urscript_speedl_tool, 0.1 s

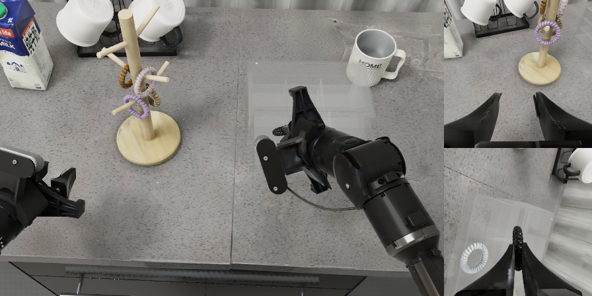R 109 609 380, -26 70 66, -25 -71 65, 8. L -255 626 317, 20 54 82, 97 2 -26, 34. Camera 793, 0 87 50, 100 0 0

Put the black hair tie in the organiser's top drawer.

speedl(in_tool([0.000, 0.006, -0.002, -0.01, -0.02, -0.02]), a=5) # right
rq_move(247) # right
speedl(in_tool([0.000, 0.000, 0.000, 0.00, 0.00, 0.00]), a=5) # left
rq_move(166) # left
